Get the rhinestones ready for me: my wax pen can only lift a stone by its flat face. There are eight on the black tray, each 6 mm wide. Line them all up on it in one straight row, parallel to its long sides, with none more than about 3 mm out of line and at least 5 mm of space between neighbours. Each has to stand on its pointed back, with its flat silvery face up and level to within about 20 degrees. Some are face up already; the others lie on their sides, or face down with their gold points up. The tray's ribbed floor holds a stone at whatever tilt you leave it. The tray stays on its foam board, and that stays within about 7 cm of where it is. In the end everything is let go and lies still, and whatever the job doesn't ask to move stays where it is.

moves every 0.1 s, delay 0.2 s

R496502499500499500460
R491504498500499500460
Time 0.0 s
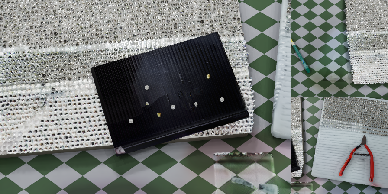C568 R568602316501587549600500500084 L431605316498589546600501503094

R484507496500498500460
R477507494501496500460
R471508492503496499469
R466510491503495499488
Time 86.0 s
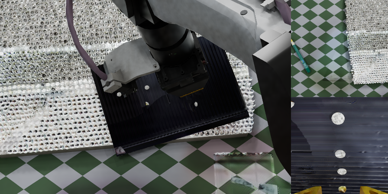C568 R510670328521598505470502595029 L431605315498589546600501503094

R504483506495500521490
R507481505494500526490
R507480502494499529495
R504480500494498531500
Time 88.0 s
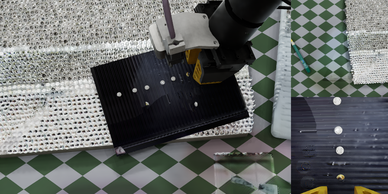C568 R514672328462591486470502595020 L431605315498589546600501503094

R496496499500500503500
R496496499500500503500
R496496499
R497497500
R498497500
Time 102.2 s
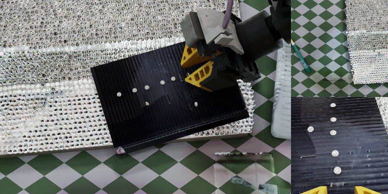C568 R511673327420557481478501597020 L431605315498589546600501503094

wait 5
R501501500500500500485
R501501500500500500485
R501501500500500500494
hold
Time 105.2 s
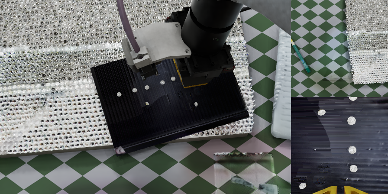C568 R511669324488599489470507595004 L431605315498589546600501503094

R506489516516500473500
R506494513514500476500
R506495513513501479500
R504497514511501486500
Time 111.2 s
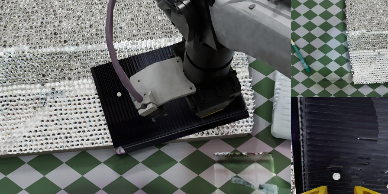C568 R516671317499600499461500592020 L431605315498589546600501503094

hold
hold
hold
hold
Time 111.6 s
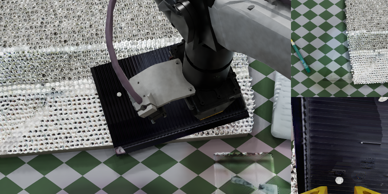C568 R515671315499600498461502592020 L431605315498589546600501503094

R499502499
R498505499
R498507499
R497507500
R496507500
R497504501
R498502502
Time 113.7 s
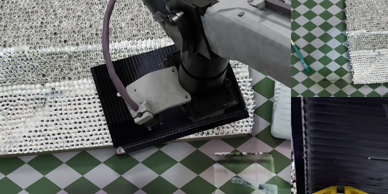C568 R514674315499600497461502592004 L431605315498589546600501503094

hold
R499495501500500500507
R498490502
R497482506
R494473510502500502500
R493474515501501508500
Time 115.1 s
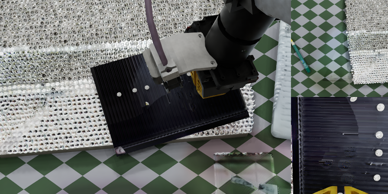C568 R516667320469594485467504594004 L431605315498589546600501503094

R500486517495500529500
R500486517495500529500
R500487518496501529500
R500488519498501529500
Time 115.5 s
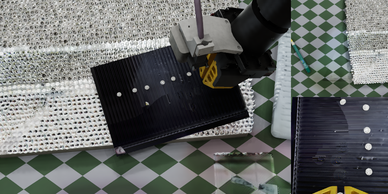C568 R519667323443579475469507595004 L431605315498589546600501503094

R500488519499502528500
R499493520501501523500
R497498520503501518500
R495501515504501512500
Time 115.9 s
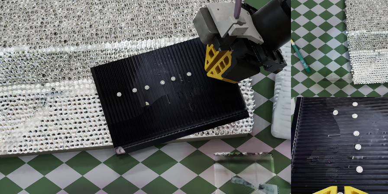C568 R519668326428563472470508595004 L431605315498589546600501503094

R495501510504501508500
R496501509504501505500
R496502505503501504500
R497504503501501503500
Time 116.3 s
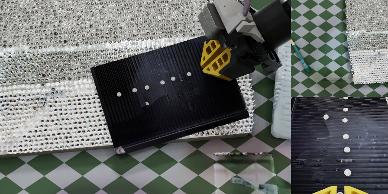C568 R517670328423557473469503595004 L431605315498589546600501503094

R497504500
R496506499
R496506498
R496503498
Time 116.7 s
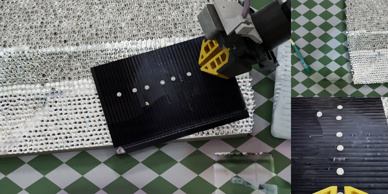C568 R517672329422557475470501595004 L431605315498589546600501503094

R497500499
R497499500
R498499500
R498499500
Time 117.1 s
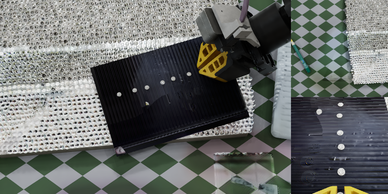C568 R517673328422557474470502595004 L431605315498589546600501503094

R498499500
hold
hold
hold
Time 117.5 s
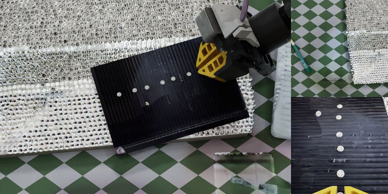C568 R516673328421556474470502595004 L431605315498589546600501503094

hold
hold
R500500500500500500525
R500500500500500500525
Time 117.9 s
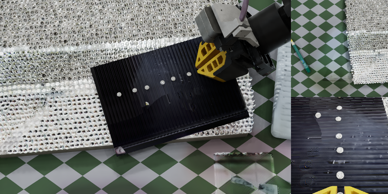C568 R516673329421555474470502596010 L431605315498589546600501503094

R500500500500500500514
hold
hold
hold
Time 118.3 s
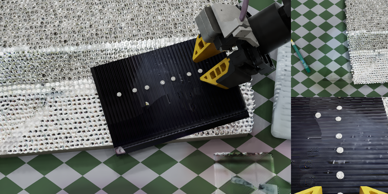C568 R516673329421555474470502596029 L431605315498589546600501503094

R500495502
R499490504
R496481506501499499500
R494473509
R486473504505493497500
R481475498506489494500
R475481488509483492488
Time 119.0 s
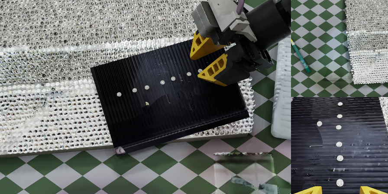C568 R513668328422555470467505594029 L431605315498589546600501503094

R474485484511480490488
R485486490510485492494
R488487493512486493500
R490488494512486493500
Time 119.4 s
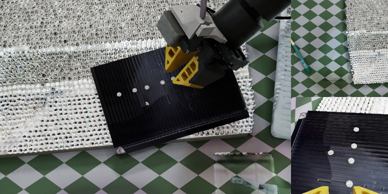C568 R503668321433561457451507587018 L431605315498589546600501503094

R489488494512486494500
R492486497511489496500
R497490500510492497500
R500493502510493497500
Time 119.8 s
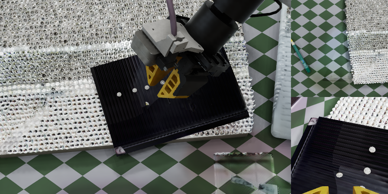C568 R499669318441566453441506581018 L431605315498589546600501503094

R499494502510493497500
R499495501510493498500
R500494503509495499500
R502495503507496499500
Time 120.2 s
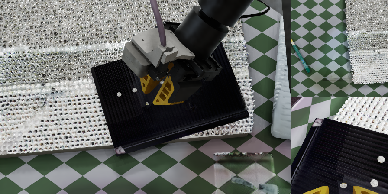C568 R498670316446569451437506578018 L431605315498589546600501503094

R503497502506497500500
R502499501506497500500
R503499500505498499500
R503496500505498499500
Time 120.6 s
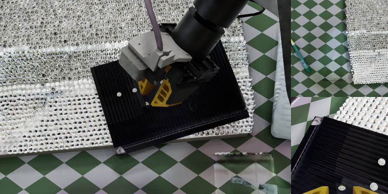C568 R498671316447570452436505577018 L431605315498589546600501503094

R503495501505498499500
R503493502505498499500
R503493503505498499500
R503493503505498500500
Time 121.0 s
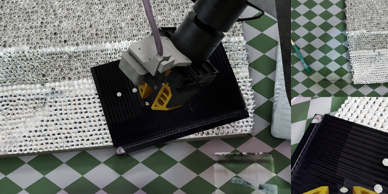C568 R498672315447570452436505577018 L431605315498589546600501503094

R502492503505498500500
R501492503504499500500
R501495502
R500498501
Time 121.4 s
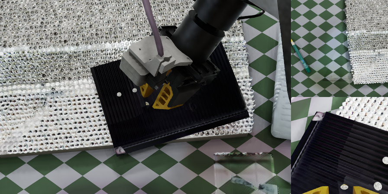C568 R498671316448572453435502576018 L431605315498589546600501503094

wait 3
R498502499
R496504498
R495506496
R496505496
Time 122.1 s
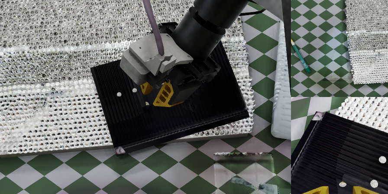C568 R498671316448573455435501576018 L431605315498589546600501503094

R496506496
R496507496
R496506496497502500500
R498504496497502500500
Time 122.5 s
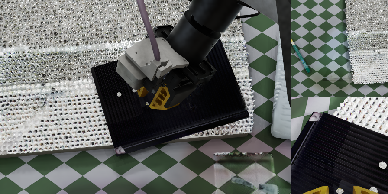C568 R497672316448573455434499575018 L431605315498589546600501503094

R498503497497502500500
R499502498497502500500
R498501498497502500500
R498501498497502500500
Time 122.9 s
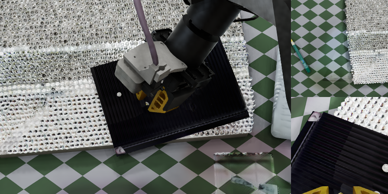C568 R497673315449573455434500575018 L431605315498589546600501503094

R498501498
R499501498
R499501499
R499502499
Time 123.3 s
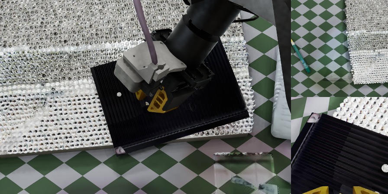C568 R496673315448572455435501576018 L431605315498589546600501503094

R500502500
R500502499
R500502500
R500502500
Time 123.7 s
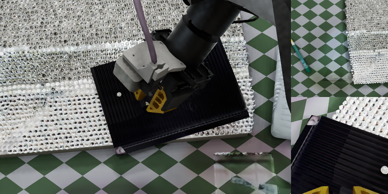C568 R496673315448572454435501576018 L431605315498589546600501503094

R500503500
R500502500
R500502500
R500502500
R500502500
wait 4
R500500501501499500487
R500500501500499500487
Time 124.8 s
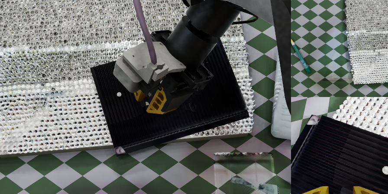C568 R496673315448572454435501576018 L431605315498589546600501503094

hold
hold
hold
hold
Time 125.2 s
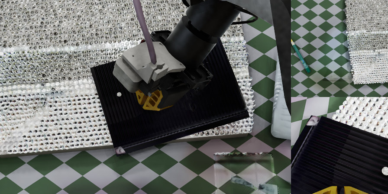C568 R496673315447571454435501576004 L431605315498589546600501503094

R501495501501500499507
R500489501
R500480503
R500473505503500498500
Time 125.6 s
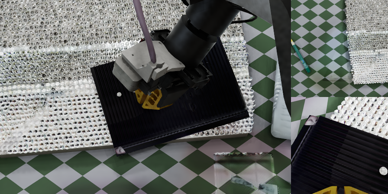C568 R496673315448571454435502576004 L431605315498589546600501503094

R504474508508502494500
R509476509512504490500
R516476511516506485500
R521478513519507482500
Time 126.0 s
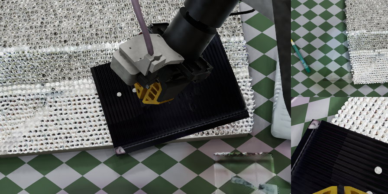C568 R497669316452575455435504576004 L431605315498589546600501503094

R526484511518508479500
R530491509517508477500
R532493509516509476500
R533493510517509476500
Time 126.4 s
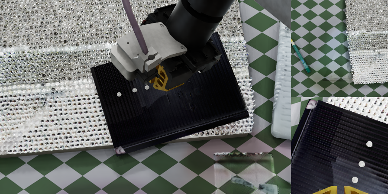C568 R502665320464589471439501579004 L431605315498589546600501503094

R533491511518509476500
R533490512518509475500
R533490512518509475500
R534490513518510475500
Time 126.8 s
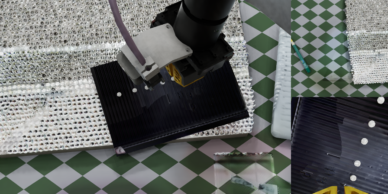C568 R510665323485598486443503582004 L431605315498589546600501503094

R534491513518510476500
R532492514518509477500
R528500513515507482500
R523505512512506487500
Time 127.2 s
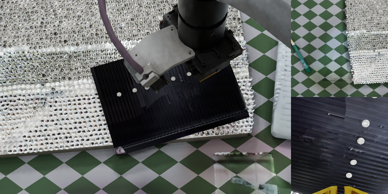C568 R517665326509600499449505586004 L431605315498589546600501503094

R519504507508505491500
R513507503505504494500
R509510501503503496500
R507512500502502497500
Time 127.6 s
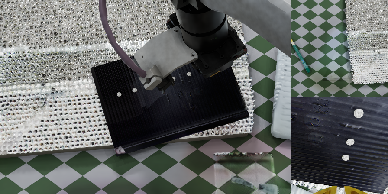C568 R520667330517598508452501588004 L431605315498589546600501503094

R507512499501502497500
R507512498501502497500
R507509497501502497500
R506509497500502497500
